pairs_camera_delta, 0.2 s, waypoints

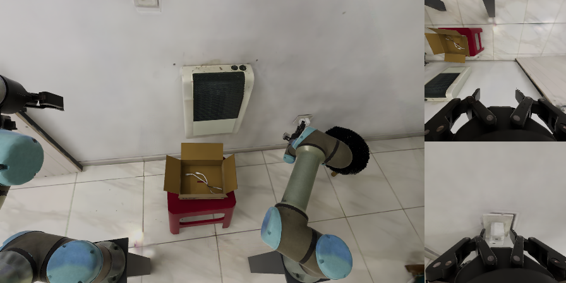R 629 -119 1537, 45 -75 48, 8 -50 -86, 65. L -456 -93 590, -11 4 99, -99 6 -11, 88. Camera 1617, 8 -51 -86

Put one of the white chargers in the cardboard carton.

R: position x=+7 y=-12 z=+11 rotation rx=-0.1 ry=-0.1 rz=+0.1 grip=-4
